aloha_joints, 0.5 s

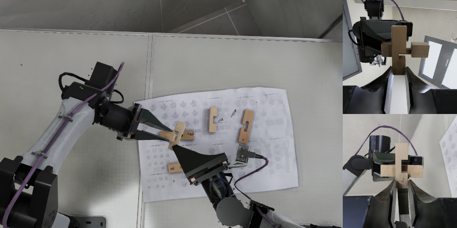R joints 70 88 21 59 41 90, 210 24 154, 87 48 -10, -4 -12 -99, 19. L joints -16 103 65 -56 71 -87, 242 62 176, -28 -90 -33, 96 -29 -2, 18. Camera 146 42 1028, 17 1 -99, 4 -100 0
[-0.283, 1.803, 1.132, -0.973, 1.236, -1.518, 0.21, 1.225, 1.535, 0.369, 1.038, 0.720, 1.566, 0.21]

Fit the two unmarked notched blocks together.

[-0.270, 1.804, 1.134, -0.963, 1.239, -1.516, 0.00, 1.235, 1.569, 0.396, 1.028, 0.705, 1.568, 0.00]
